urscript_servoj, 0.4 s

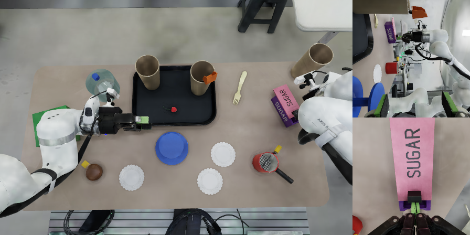R joints 45 5 -53 -128 5 132 -31, 526 -480 69, 0 0 -100, 37 -93 0, 0. L joints -26 13 18 -132 -98 91 56, 474 72 173, -2 -100 0, 0 0 100, 87. Camera 314 -17 875, 25 1 -97, -1 -100 -1
servoj([0.7835, 0.0942, -0.9228, -2.2393, 0.0864, 2.3046, -0.5486]) # right
rq_move(255) # right
servoj([-0.4588, 0.2219, 0.3150, -2.3115, -1.7108, 1.5921, 0.9799]) # left
rq_move(1) # left

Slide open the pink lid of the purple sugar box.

servoj([0.7015, 0.3327, -0.8244, -1.9916, 0.2925, 2.2075, -0.6263]) # right
rq_move(254) # right
rq_move(0) # left
